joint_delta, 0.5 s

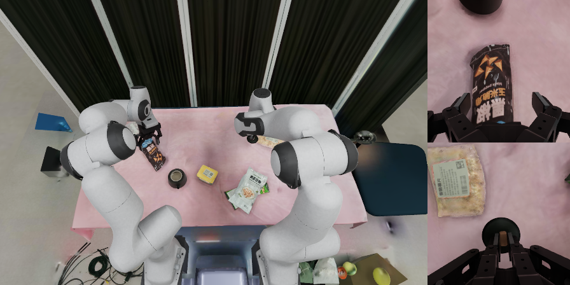R joints 6 15 4 -126 -3 141 75, 546 -155 121, 1 -1 -100, -95 31 -1, 10. L joints 42 32 -32 -110 21 111 93, 496 385 78, -42 -2 -91, -61 75 26, 85. Camera -148 16 1190, 52 2 -85, 3 -100 -1

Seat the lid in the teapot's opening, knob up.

R495495505501510494489490 L500500500500500500500499
